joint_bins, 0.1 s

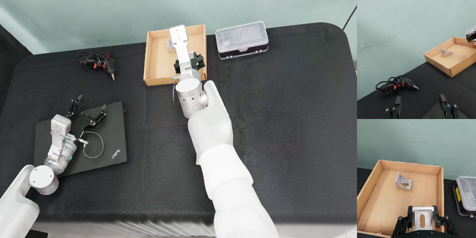R joints 50 -4 -30 -36 23 21 -11, 729 -58 84, 86 15 -49, 17 -98 1, 35. L joints -11 35 27 -80 -14 -7 1, 579 232 103, 95 -30 -13, -33 -88 -33, 70. Camera 136 -222 873, 43 21 -88, 4 -98 -21

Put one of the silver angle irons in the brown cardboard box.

129 130 122 129 133 127 127 73 128 128 128 128 128 128 128 255
